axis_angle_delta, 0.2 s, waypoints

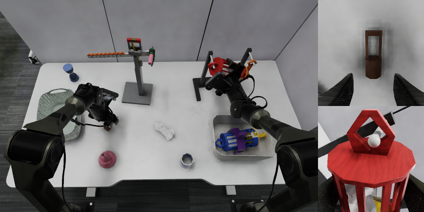R 501 -242 196, 95 6 -30, 30 -42 86, 70. L 341 229 65, -1 0 -100, -47 -88 0, 47. Camera -1 11 857, 46 0 -89, -1 -100 0

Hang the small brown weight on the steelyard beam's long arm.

right position: 0.1 0.0 0.4; rotation: -0.74 -0.66 0.07 1.2; gripper: 3.0
left position: 0.0 0.0 0.0; rotation: 0.40 0.55 0.73 0.1; gripper: 4.8
